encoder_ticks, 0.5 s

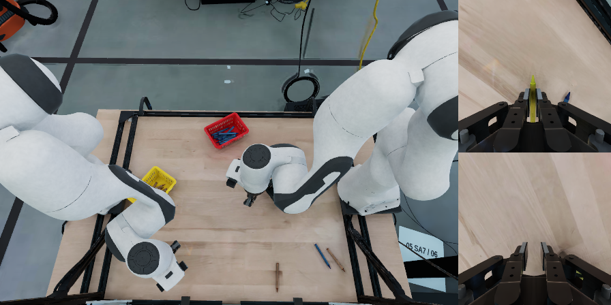R joints 3 7 -1 -155 1 159 -17, -29 -77 82, 0 -5 -100, 91 -42 2, 18. L joints -36 7 -5 -161 3 161 -44, -238 222 57, 8 7 -99, -68 74 0, 8. Camera -312 4 1016, 44 1 -90, 1 -100 -1
2080,2131,2037,282,2061,3861,1855,18,1634,2128,1991,218,2081,3883,1545,8

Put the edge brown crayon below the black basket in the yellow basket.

2178,2089,2075,197,2024,3911,2146,18,1747,2136,2034,278,2088,3845,1861,0
